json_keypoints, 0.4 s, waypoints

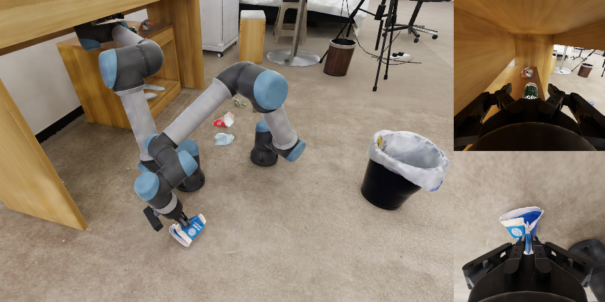R -275 309 83, 8 -34 -94, 98 22 0, 13. L 680 334 627, 74 -63 -24, -65 -76 0, 85. Camera -853 399 885, 71 -32 -63, -41 -91 0
{"right": {"points": [-284.5, 350.3, 195.4, -291.0, 305.7, 82.9, -258.8, 312.9, 83.1]}, "left": {"points": [591.0, 409.3, 656.6, 645.8, 294.0, 627.6, 713.5, 373.7, 627.3]}}

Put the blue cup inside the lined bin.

{"right": {"points": [-284.8, 350.4, 246.5, -284.9, 307.9, 133.9, -265.3, 312.2, 134.0]}, "left": {"points": [590.9, 409.2, 656.7, 645.6, 293.9, 627.7, 713.4, 373.7, 627.5]}}
